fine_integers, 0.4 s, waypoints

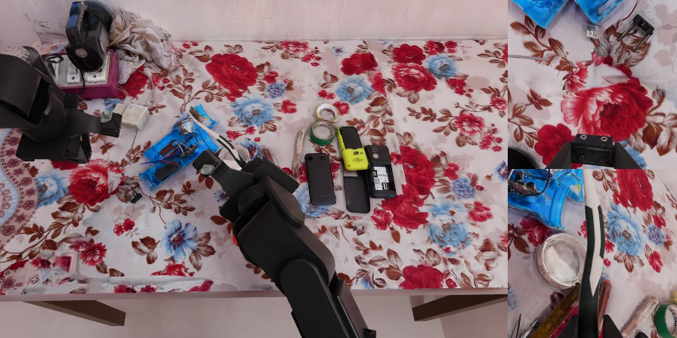R 536 -128 95, 81 15 -57, 51 -66 55, 14. L 571 142 104, 11 -8 -99, -99 6 -11, 25. Camera 264 -127 592, 48 -1 -87, -2 -100 1
53621,-12788,9525,23125,11457,12987,1409,57099,14229,10414,-21267,22687,-1993,2496

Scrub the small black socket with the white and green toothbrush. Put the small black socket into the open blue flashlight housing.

51171,-10746,9900,19376,12693,13914,0,54494,11138,12063,-23840,19736,-2064,0
